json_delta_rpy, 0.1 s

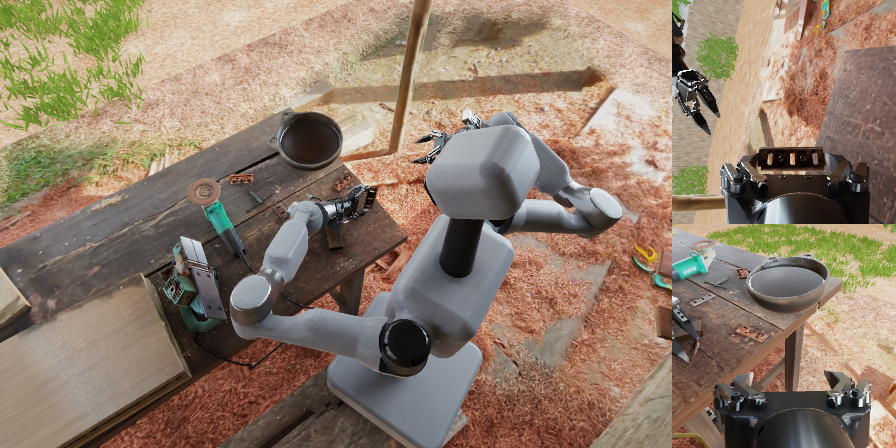R 298 -462 143, 75 27 -61, 35 -94 1, 88. L 342 -252 73, -27 -85 -46, -10 50 -86, 83. Camera 2 469 1228, 28 -43 -86, -83 -56 1

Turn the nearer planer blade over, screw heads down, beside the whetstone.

{"left": {"position": {"x": 0.7, "y": -0.5, "z": 1.3}, "rotation": {"roll": -2.9, "pitch": -9.0, "yaw": -4.4}, "grip": 0.70}}
